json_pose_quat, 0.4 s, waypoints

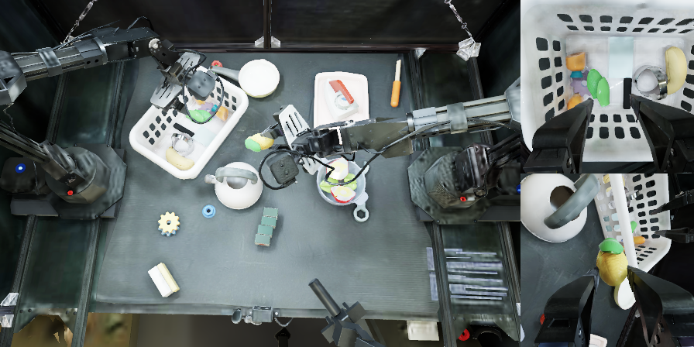R 50 -7 180, 26 67 -69, 57 48 67, 30. L 174 188 118, -13 -23 -96, -88 48 0, 41. Camera -279 -2 925, 32 2 -95, 2 -100 -1
{"right": {"position": [0.050, -0.007, 0.180], "rotation": [0.001, -0.330, -0.859, -0.391], "gripper": 0.030}, "left": {"position": [0.174, 0.188, 0.118], "rotation": [0.115, 0.505, -0.852, 0.069], "gripper": 0.041}}

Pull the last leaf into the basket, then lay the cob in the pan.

{"right": {"position": [0.051, -0.004, 0.184], "rotation": [0.130, -0.583, -0.711, -0.371], "gripper": 0.000}, "left": {"position": [0.148, 0.151, 0.151], "rotation": [0.206, 0.525, -0.813, 0.146], "gripper": 0.043}}
